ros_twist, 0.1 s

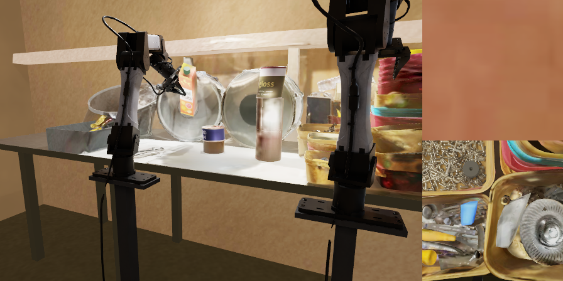R 270 -356 310, 47 -1 -88, 0 -100 1, 93. L 437 328 267, 42 -62 -66, 83 -2 55, 62. Camera -654 -284 280, 89 41 -19, 42 -91 0

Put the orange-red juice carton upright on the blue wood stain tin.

right_twist: {linear: {x: 0.000, y: 0.000, z: 0.000}, angular: {x: 0.00, y: 0.00, z: 0.00}}
right_gripper: {position: 0.094}
left_twist: {linear: {x: 0.044, y: -0.129, z: 0.012}, angular: {x: -0.58, y: 0.69, z: 0.32}}
left_gripper: {position: 0.052}
